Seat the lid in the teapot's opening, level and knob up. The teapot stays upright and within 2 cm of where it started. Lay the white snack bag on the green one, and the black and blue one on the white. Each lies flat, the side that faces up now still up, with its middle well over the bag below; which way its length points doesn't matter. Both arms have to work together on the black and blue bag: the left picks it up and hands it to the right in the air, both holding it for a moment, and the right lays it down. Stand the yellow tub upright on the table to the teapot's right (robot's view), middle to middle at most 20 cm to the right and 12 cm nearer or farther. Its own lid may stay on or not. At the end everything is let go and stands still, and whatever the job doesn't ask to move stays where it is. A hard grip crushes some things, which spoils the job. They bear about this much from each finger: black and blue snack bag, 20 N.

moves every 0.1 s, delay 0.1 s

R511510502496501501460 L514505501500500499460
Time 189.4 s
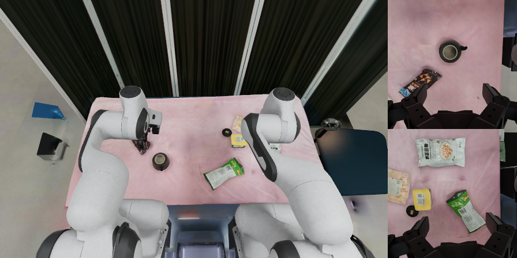C559 R572722368499600501497501400085e570640249 L446724371497600499495499400085e445640253

R522519503493501503460 L527510502501500499460
R523520504493501503460 L528510502501500499460
R530527506490501504460 L537516503501500498460
R534530509489501504460 L543520503501500498460
R538533511487501504460 L548524503501499497460
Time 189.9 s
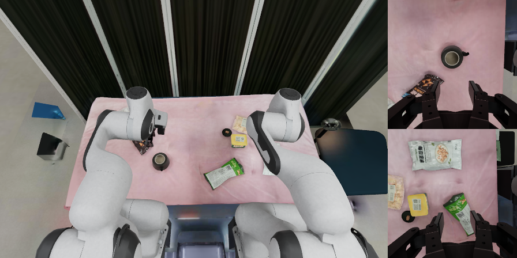C559 R579728368495600494494494400028e570638255 L455726372499600501494501400032e445639254

R531527511490500503472 L538521502500499498468
R533528511489500502487 L539522502499499498484
R535529511489500502500 L541521503500499498495
R539532510488500503500 L547523504500499497500
R533526508490500502500 L538520503
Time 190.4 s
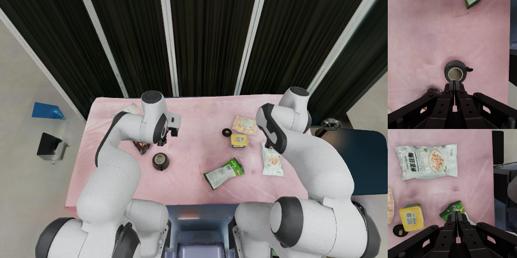C559 R589738370489598483492482402001e572633271 L469731373501600503493503400001e444638258

R536528508489500502499 L539521502500499498500
R536529509488500502499 L541522503500499497499
R539532509487500503499 L547523503500498497499
R533526506488499503499 L538520502
R534527506487499504499 L540521502499499498499
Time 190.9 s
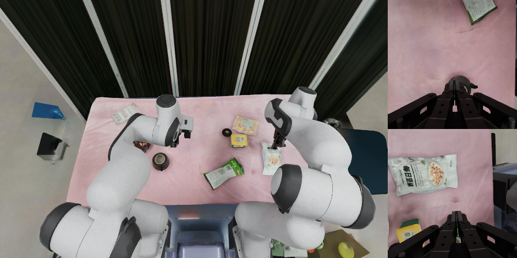C559 R601748373486595473491471405001e576632289 L483736374503600505493505400001e445636263

R534528506487500504499 L542520503500499497499
R537530507486501505499 L548521505500499497499
R529524506488501504499 L540517504
R530526506488501505499 L543518504499499497499
R530528507488501506499 L545519505499499497499
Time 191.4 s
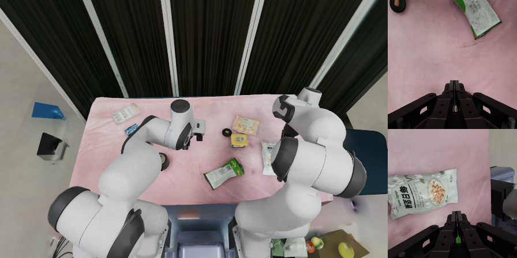C559 R613757374483590461491459409001e580636307 L495742375505600507492507401001e448634270

R533530508487502507499 L550521505500499496499
R526524508490502507499 L542518503499499497499
R527527509489502507499 L544519503499499497499
R528528509489502507499 L545519504499499497499
R531530510488503508499 L550521505499499497499
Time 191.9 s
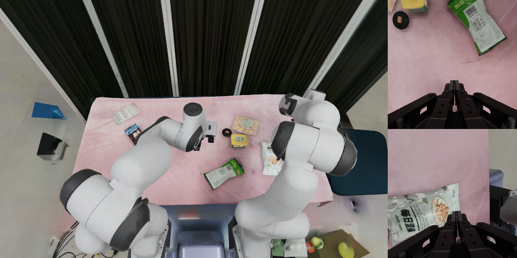C559 R624766376479584450492448415001e585643324 L509746377508599509492509401001e451633279

R524525509490502507499 L541518503499499497499
R522523509491502506499 L543520503499499497499
R519521508492502506499 L544520505
R518519508492502506499 L548522505500499498499
R513514507494502505499 L539519505
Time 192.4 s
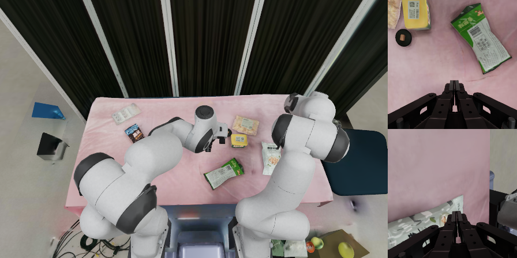C559 R633774377475577442493438422001e590653336 L523751378511599509492510401001e455633289

R509509506496502504499 L542520505
R503505505498502504499 L543521505500500498499
R499501503499501504499 L548522506
R497499502500501504499 L540519504
R497500502500501503499 L542520504500500498499
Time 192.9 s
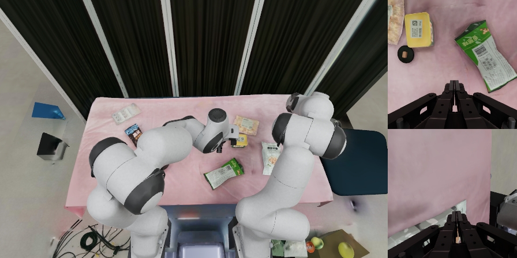C559 R635776379473575440493436423001e593658341 L537756379513599511492512401001e459634301

R498501501 L545521505
L549522505501500497499
R500502500 L541519503
L543521503
L544522505500500498499
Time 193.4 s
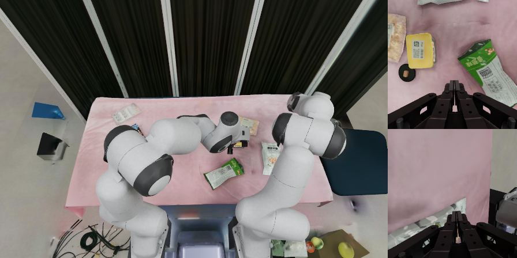C559 R635776379471574440494436423001e593658341 L549761380515598512492513401001e464637311

L549522506500500498499
L540520506
L541521506500500498499
L542523508501499498499
L547523508502499497499
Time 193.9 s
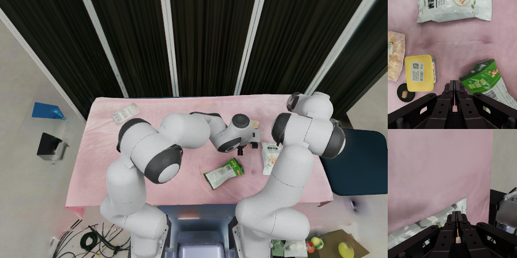C559 R635776379471574440494436424001e593659341 L564766381517598512492514401001e470643321

L539520506
L541521506
L539521507501500498499
L538520508
L535519508
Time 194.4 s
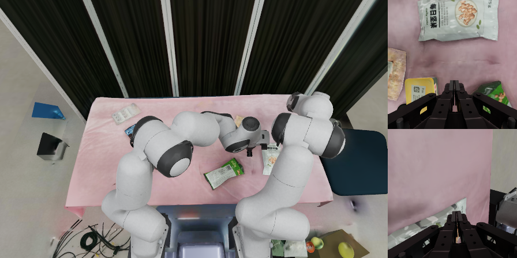C559 R635776379471574440494436424001e593659341 L577771382520597513492515401001e477649327

L528517507
L524515506502499499499
L520513506
L517512505
L516511504
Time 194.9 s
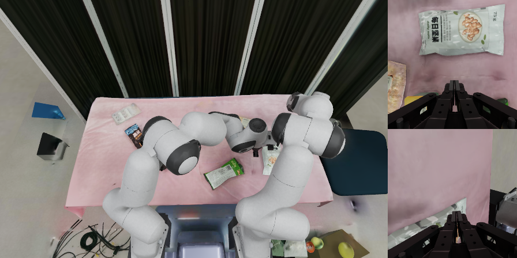C559 R635776379471574440494436424001e593659341 L585774383521597514492516402001e483654330

L515511504
L514511504
L514511505
L512510504501500500499
L509509504
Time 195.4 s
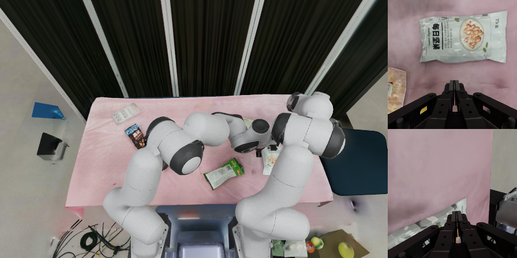C559 R635776379471574440494436424001e593659341 L589775383522596514492516402001e485656331

L506508504
L504508503
L503507503
L503507502
L503505501
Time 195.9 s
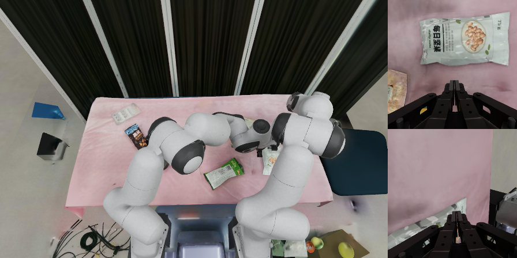C559 R635776379471574440494436424001e593659341 L590777384522596515492517402001e486658332

L502503500
hold
hold
L499498501
L498498500
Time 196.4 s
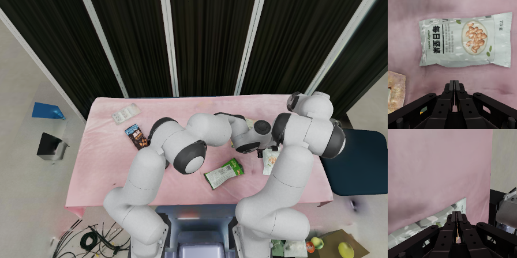C559 R635776379471574440494436424001e593659341 L591778384522596515492517402001e487659332

L498498500
L498499499
L498499499
L498499499
L498499499
R496513501 L502512501
R491525501 L505524502
R491525502 L505524502
R491532503 L509529501
R494533504 L511528502
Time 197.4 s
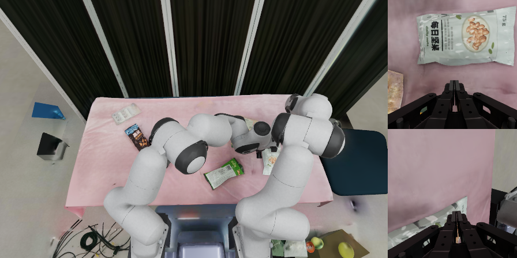C559 R632780378471574439495436424001e593659342 L590782384521597515492517402001e489661333

R497530505 L511522503
R498529506 L510519503
R499527506 L510515503
R500525506 L509513503
R500522506 L509511503
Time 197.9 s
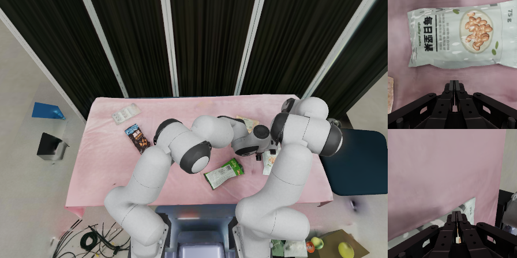C559 R630787378471574439495435424001e593662344 L591789384521597515492517402001e491665335

R501519506 L509510502
R501517506 L509510502
R501516507 L509510502
R500516507 L509510502
R500517507 L509510502
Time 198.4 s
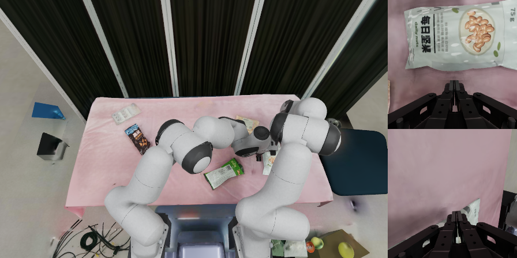C559 R630790378471574439495435424001e593663345 L592791384520597515492517402001e492666335

R500517506 L509508502
R500518506 L508507503
R501516506 L508505503
R501514506 L507504503
R502512506 L506504502
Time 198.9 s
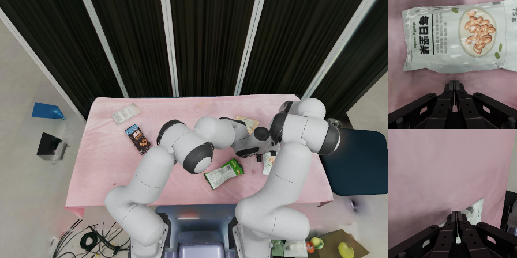C559 R629792378471574439495435424001e593664346 L592792384521597515492517402001e493667336

R502512506 L506504502
R502511506 L505504502
R502511506 L504503501
R502509505 L503502501
R502505504
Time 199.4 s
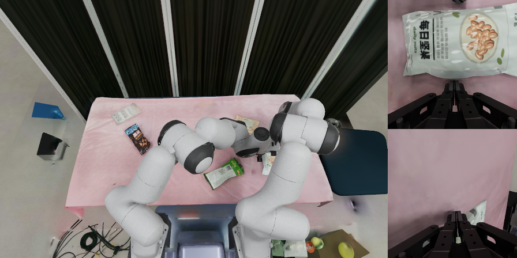C559 R629794378471574440494436424001e593665346 L594793385522596515492517402001e494668336

R501503503
R502503503
R502503503
R502503503 L498499499
R502503503 L498499499
R502503503 L498499499
R502503503 L498499499
R502503503 L498499499
R502503503 L498499499
R502503503 L498499499
R500502503 L501499499
R498501502 L504499499
R497500501 L507500499
R495499501 L509500499
R495499501 L512500500
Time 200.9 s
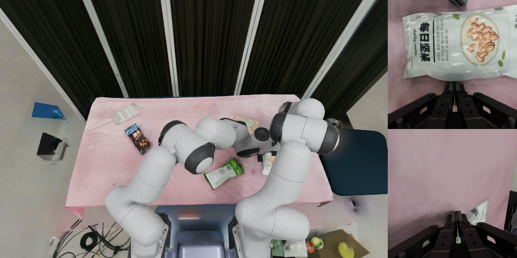C559 R629794379471574440494436424001e593665347 L595793384522596515492517402001e495669336

R495499501 L513500501
R495499501 L512501501
R495499501 L510502501
R495499501 L509502501
R495499501 L508502501
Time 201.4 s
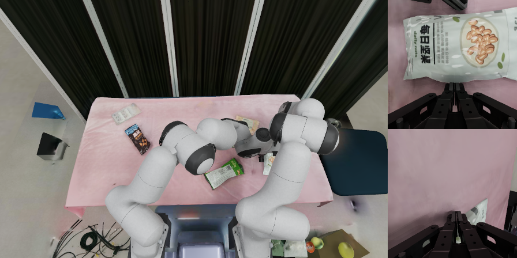C559 R629794379471574440493436424001e593665347 L596793384522596515492518402001e495669336

R495499501 L508502501
R495499501 L508502500
R495499501 L508502500
R495499501 L507502499
R495499501 L506501499
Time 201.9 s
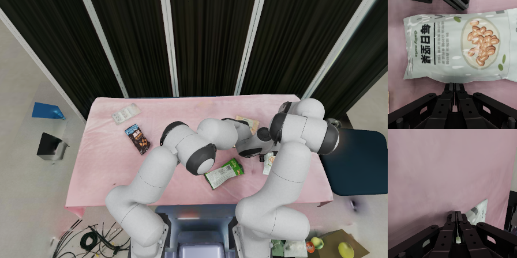C559 R629794379471574440493436424001e593665347 L597793385521597515492517402001e496670336

R495499501 L506501498
R495499501 L506501498
R495499501 L506501498
R495499501 L505501498
R495499501 L505501498
R495499501 L505501498
R495499501 L505500498
R495499501 L505500498
R495499501 L505500498
R494496501500501501499 L506497498500502498499
R493492501500503501499 L508493497500503498499
R493482501 L508483497500503498499
R493472501 L507473497500503498499
R491459500 L506460496500503498499
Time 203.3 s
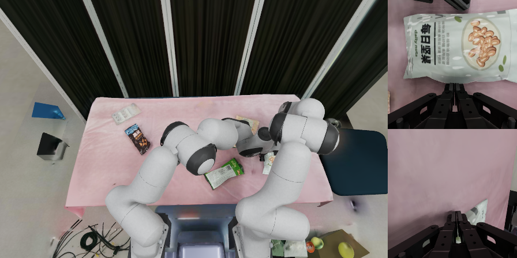C559 R629793379471575440493436423001e593664346 L597792386520597516492518402001e495669335

R489447497 L503448493499503498499
R476443490498503502499 L491444487499504498499
R464444483498504502499 L479445482498505498499
R451457476497505502499 L465459476497507498499
R441470471497505502499 L455473471497507498499
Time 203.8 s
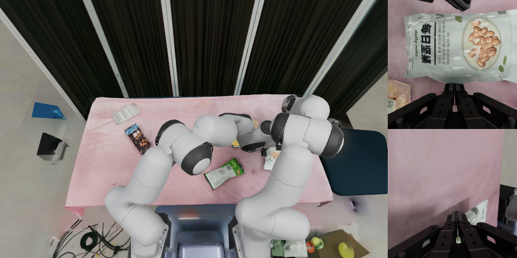C559 R627780380470576443489438422001e591657341 L595779388520596517490519402001e491663333

R441481470497505502499 L455483470497507498499
R439487471498505503499 L454489470498507497499
R439490472499506503499 L454492470498507496499
R443490475500506503499 L458492472498507496499
R442489475501506503499 L456491472498507496499
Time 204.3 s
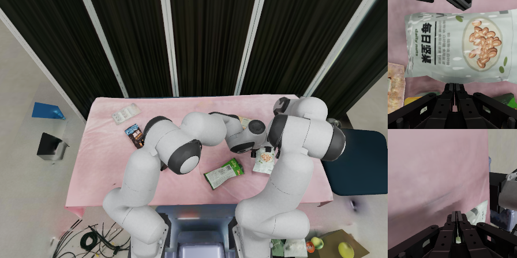C559 R610778372467574442485435425001e585650334 L579777382520597514483517403001e481653330

R441489476501506503499 L455490472499507496499
R444488477501506503499 L458489473500506496499
R443488477501506502499 L456489472500506496499
R441489477502506502499 L455489472500506496499
R444489479502506502499 L458490473500506496499
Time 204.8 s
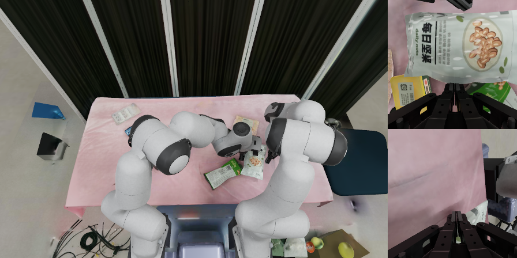C559 R595778366464574443481435427001e581644327 L565777378521597511478516404001e473647327

R443490479502506502499 L456490473501506497499
R442490479502506502499 L455490472501506497499
R445490480502506502499 L458490473501506497499
R444491480502506502499 L456491473502506497499
R443491481502506502499 L455491473503506497499
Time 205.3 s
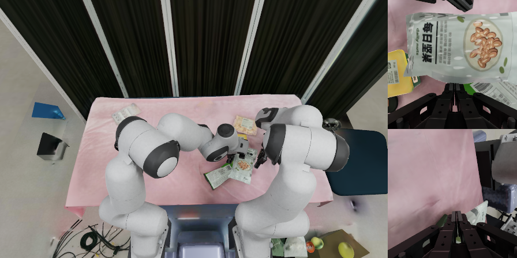C559 R579778359460574446477435428001e578640320 L550777373523597508472514405001e465642322

R446491483502505502499 L458492474503506498499
R449493485502505502499 L460495475504505499499
R454494488502505501499 L465497477504505500499
R460494491503505501499 L470499478504504500499
R466494493503504501499 L474501479503504501499
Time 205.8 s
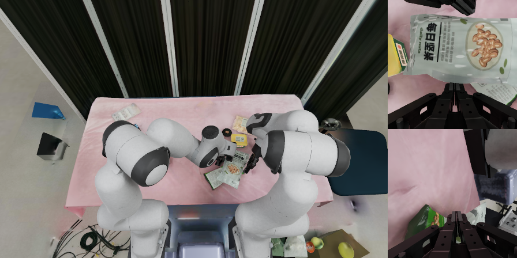C559 R566779353457573447474434430001e575637315 L538776370526596506468515407001e460638315

R471495496503503501499 L478504481503503501499
R476496498503502501499 L481506482503503502499
R479497500503502502499 L483508483503502502499
R482495501502502502499 L485508484502502502499
R484496502502501502499 L486509485502502502499
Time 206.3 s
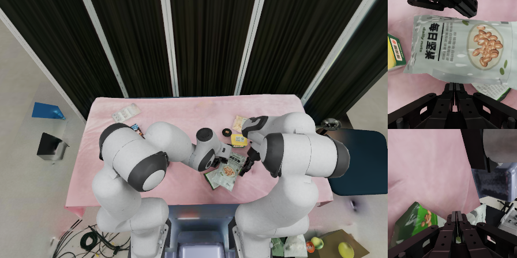C559 R561780350456574449472435430001e574637313 L534776368527596507466517407001e459637312

R485498503 L487511485
R485500504 L487514485
R486500504 L488513485
R487499504 L489513485
R489498503 L491512484
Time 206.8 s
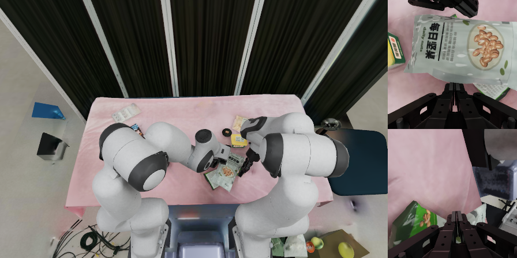C559 R560781350456574449471435429001e573637313 L533777368526596509465518408001e459637312

R490497504 L491511484
R490497504 L492511484
R490497504 L492511484
R491497504 L492511484
R492496505 L493510485
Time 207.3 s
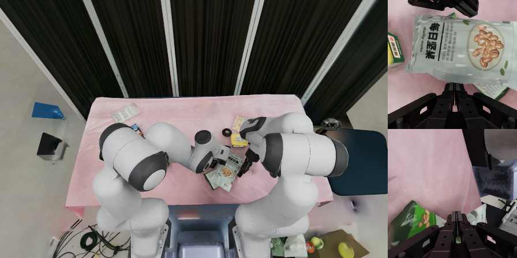C559 R559782350456574449472435430001e573637314 L532778368526596509465518408001e459637312

R493496505 L494509486
R493495506 L494509486
R493495506 L495508486
R493495506 L495508486
R493495506 L495508486
R493495506 L495508486
R493495506 L495508487
R493495506 L495508487
R493495506 L495508487
R493495506 L495508487
R493495506 L495508487
R491497505 L493510486
R489499505 L491512486
R487501505 L489513486
R486502505 L488515485
R487503505 L489516485
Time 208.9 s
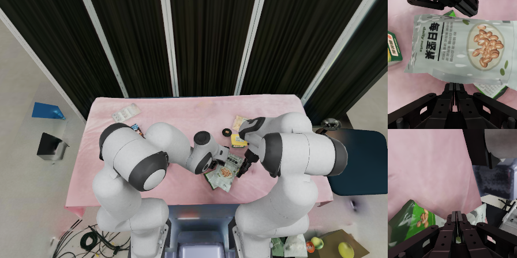C559 R558783349456574449472435430001e573637314 L531779367526596510466519408001e459637313

R488503505 L490516486
R491503505 L492516486
R493503505 L494515486
R494503505 L495515486
R494503506 L496515486
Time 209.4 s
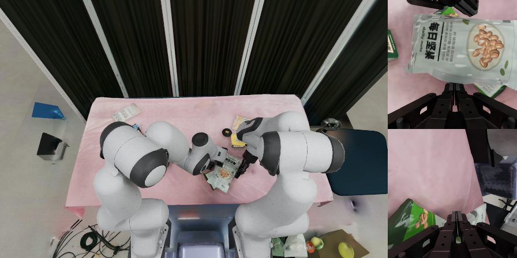C559 R556785349456574449471435430001e572638316 L529781367526596510465519408001e459638315

R494501506502500502499 L496513486
R494499506502500502499 L496511487
R494498507503499503499 L496509487
R494497507503499503499 L496507487
R494496507503499503499 L496507487
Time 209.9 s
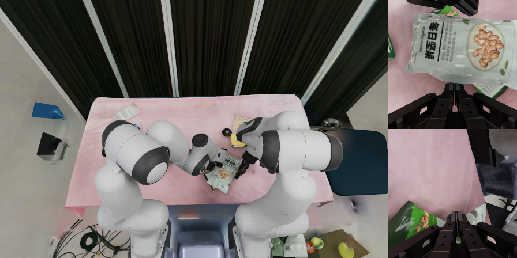C559 R556786349456574449470435430001e572638317 L529783367526596509465518408001e460638317

R494496507503499503499 L496507487
R494496507503499503499 L496507487
R494496507503499503499 L496507487
R494496507503499503499 L496507487
R494496507502499502499 L496507487
R494496507502499502499 L496507487
R494496507502499502499 L496507487
R494496507502499502499 L496507487
R496498504502499502499 L495505490
R498499502502499502499 L494503493
R502500500502499502499 L491503496
R505500497502499503499 L488502499
R510498494502499503499 L483499501
R516495491502499503499 L478498504
R518484490502500502499 L474490504
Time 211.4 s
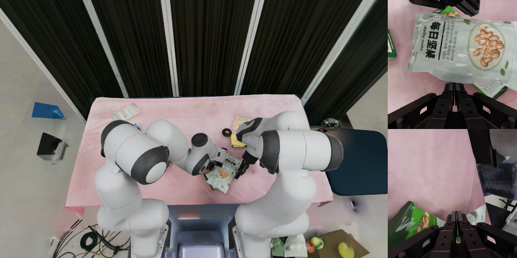C559 R557786349456574449471435430001e573638316 L529782368527596509465519408001e459638315

R520474489 L471483505
R520452489502498502499 L468465505499501503499
R520433488502497502499 L464450507501501505499
R520436495505495499499 L453451510501503508540e551496365
R520446502508494495499 L447450513502505509540e547501375
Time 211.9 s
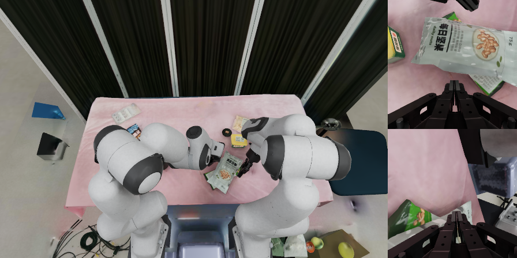C559 R559775350453573451472435429001e573635308 L526773369531595502465513407001e459635304

R518460505509492493499 L445452516503506508540
R516476507509491491540 L440468518502506507540
R513487510509489490540 L437486516498507505540
R512495515510488489540 L434500515495508505540
R512498511508490490540 L446507510494506504532
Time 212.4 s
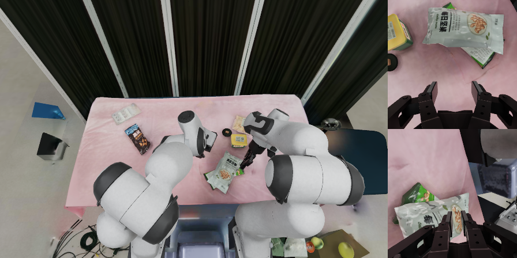C559 R561765357461583460474448419026e573632295 L511760376525597501456512411066e467635282

R513498514509490490540 L447508511493506503519
R515498518510490489540 L449508511493507503507
R516498524512489488536 L445508513491509503500
R515496517509491490525 L456508510493507501500
R514496518509491490513 L455508511492507501500
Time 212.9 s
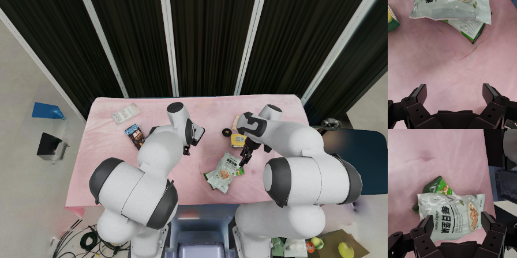C559 R560766366471590468478461411083e571632294 L496761382520598493449504414085e464634289

R514496520510491490500 L453508510491508501500
R515497525512490488500 L447508511490509502500
R514497518509491490500 L458507508492507500500
R513497519509491490500 L456507509492507500500
R514497522509490490500 L454507508491508500500
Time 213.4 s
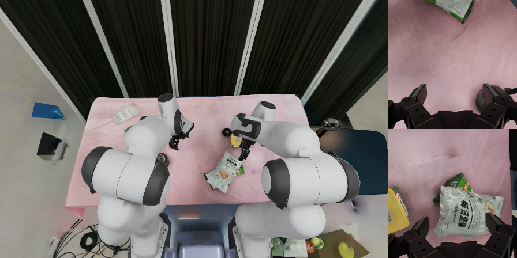C559 R560766374480596478482475405085e570632294 L483762387516598486442498418085e458634299

R514498527511490488500 L449507509490509501500
R514499520508492490500 L459506505491506500500
R513501521508492490500 L458506507491507499500
R514504523509491489500 L456506507491508500500
R515506528511490488500 L450506508490509501500
